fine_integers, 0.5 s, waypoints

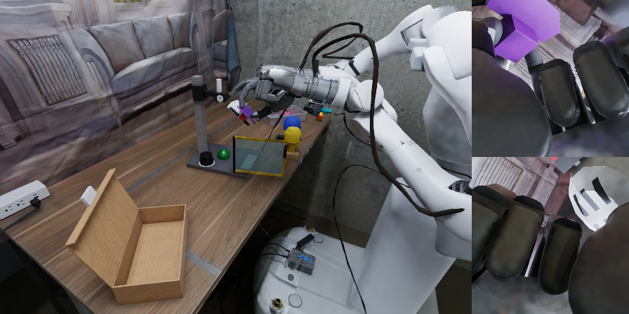R 422 194 308, 59 37 -72, -65 -31 -69, 90, tips -56 -110 234, -56 -220 234, -13 -141 136, 7 -140 130, 21 -146 122. L 386 258 320, 49 54 -68, 59 37 72, 23, tips -58 154 218, -59 187 219, -25 149 130, -6 151 126, 10 156 118. Camera 98 807 546, 44 -74 -51, -86 -51 0
42215,19423,30830,-20689,12629,-4362,8973,-5640,-11024,23431,-5619,-22019,23431,-1342,-14050,13622,685,-14005,13027,2072,-14632,12201,38620,25784,32050,12135,24117,11237,2271,-5817,15389,21784,-5881,18679,21874,-2485,14923,13037,-573,15070,12562,1020,15619,11833

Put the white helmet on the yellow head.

43590,20119,29419,-20652,12666,-4376,9160,-5613,-11099,23454,-5612,-22003,23436,-1341,-14049,13623,685,-14006,13026,2073,-14629,12205,38615,25778,32025,12130,24112,11244,0,-5817,15387,21784,-5868,18649,21866,-2485,14923,13036,-573,15070,12562,1019,15622,11830
